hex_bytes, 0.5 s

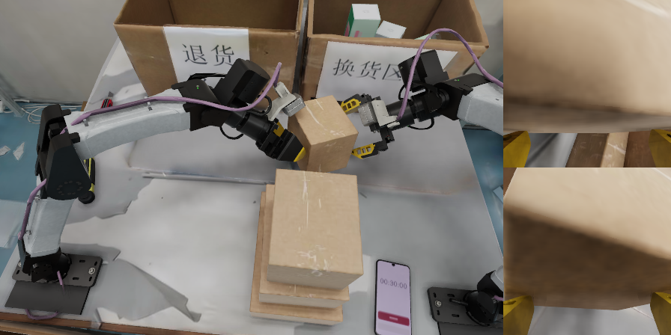R 200 554 418, -87 49 -3, -25 -40 88, 81. L 75 554 383, 80 58 -14, 25 -54 -80, 81. Camera 739, -3 86 51, 100 3 0

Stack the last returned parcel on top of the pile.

B848CD70077A75986B235995A3960775B8747F221D
